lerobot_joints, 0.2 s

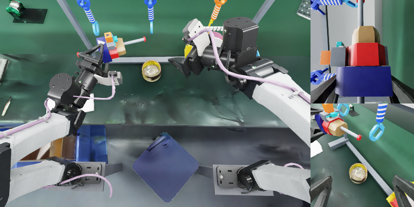R joints 23 87 64 -8 -29 -17, 378 -60 241, 50 74 -46, 83 -55 1, 83. L joints -15 83 23 57 6 91, 386 190 208, 93 -35 -4, -4 2 -100, 60. Camera 55 3 715, 30 2 -95, 2 -100 -2
{"right_j1.pos": 23.0, "right_j2.pos": 87.4, "right_j3.pos": 63.6, "right_j4.pos": -7.6, "right_j5.pos": -28.9, "right_j6.pos": -17.0, "right_grip.pos": 93, "left_j1.pos": -14.9, "left_j2.pos": 83.2, "left_j3.pos": 23.3, "left_j4.pos": 57.4, "left_j5.pos": 6.1, "left_j6.pos": 90.6, "left_grip.pos": 67}

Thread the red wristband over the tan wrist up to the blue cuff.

{"right_j1.pos": 22.5, "right_j2.pos": 86.6, "right_j3.pos": 62.6, "right_j4.pos": -5.9, "right_j5.pos": -28.2, "right_j6.pos": -16.1, "right_grip.pos": 94, "left_j1.pos": -16.1, "left_j2.pos": 87.2, "left_j3.pos": 27.9, "left_j4.pos": 58.2, "left_j5.pos": 1.1, "left_j6.pos": 89.5, "left_grip.pos": 22}
